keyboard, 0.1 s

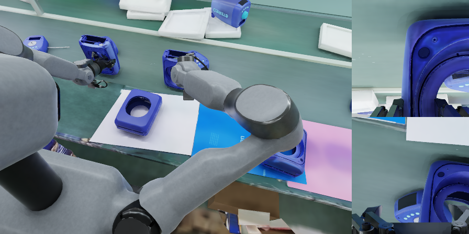R 104 698 666, 22 73 64, -98 18 12, 87. L -356 772 886, 20 44 87, -97 -1 23, 34. Camera 860, 1 84 54, 100 -1 0

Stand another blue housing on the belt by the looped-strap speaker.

R> d19 f1 s7 k3 q3 l4 L> a1 f2 x34
